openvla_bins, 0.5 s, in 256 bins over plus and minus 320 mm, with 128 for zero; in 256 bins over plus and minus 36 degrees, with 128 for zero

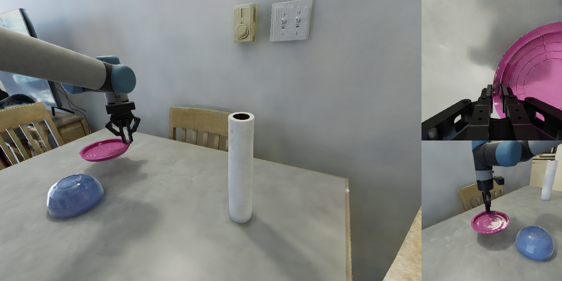R -329 -6 814, 6 90 43, -88 25 -41, 11. Camera 425, -6 -90 -43

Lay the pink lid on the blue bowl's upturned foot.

128 123 126 128 128 128 1
